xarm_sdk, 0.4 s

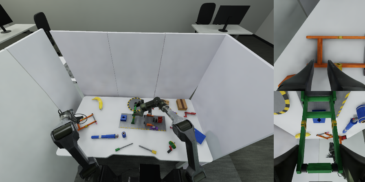R 412 64 165, 3 79 -61, -100 3 0, 74. L 311 554 79, 19 17 -97, 60 -80 -2, 26. Camera -95 19 944, 68 4 -73, 5 -100 0
right.set_servo_cartesian([411.9, 63.9, 164.7, -179.7, 52.3, -91.6])
right.set_gripper_position(631)
left.set_servo_cartesian([311.0, 553.8, 79.2, -178.7, -14.6, 36.3])
left.set_gripper_position(218)

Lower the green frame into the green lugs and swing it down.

right.set_servo_cartesian([412.3, 0.0, 137.0, -180.6, 46.8, -92.4])
right.set_gripper_position(525)
left.set_gripper_position(224)
